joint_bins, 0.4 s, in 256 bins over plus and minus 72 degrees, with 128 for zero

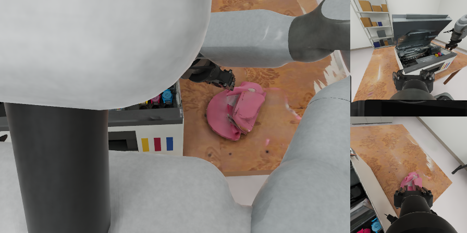R joints 28 65 -90 89 154 9 76, 537 -180 121, 31 -38 -87, -41 -88 23, 34. L joints 116 -69 -72 -136 -25 32 32, 299 325 233, 79 -24 -56, -28 -96 2, 89. Camera -119 -109 1028, 52 5 -85, 9 -100 0

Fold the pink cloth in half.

127 92 132 148 120 122 100 98 128 128 128 128 128 128 128 255
